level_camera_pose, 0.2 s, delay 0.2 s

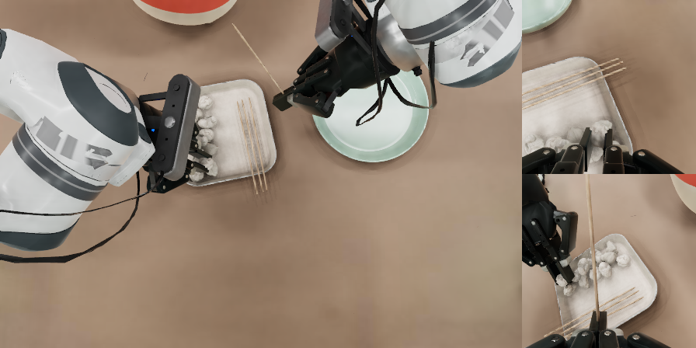R 72 773 251, -69 69 -21, 16 43 89, 3. L -47 820 172, 55 83 -11, -17 -2 -99, 15. Camera 858, 5 98 19, 100 -5 0
R518693313431569479516543589003 L488705293555583489483498401015

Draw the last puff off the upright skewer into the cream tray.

R519691305455587481554544572000 L489705294555583491483500401030
